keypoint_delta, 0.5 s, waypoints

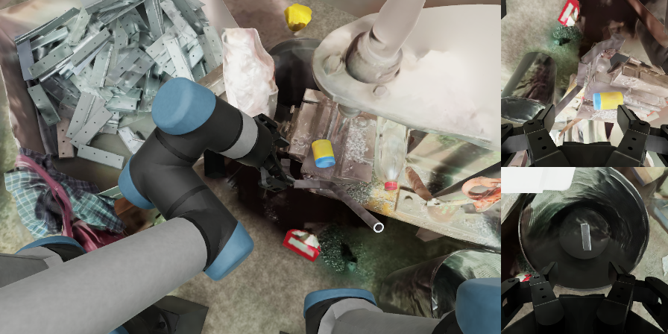R 532 707 -54, 12 99 5, 41 0 -91, 60. L 68 592 248, 57 82 6, -10 -1 99, 72. Camera 759, 0 93 37, 100 0 0

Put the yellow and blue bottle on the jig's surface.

done
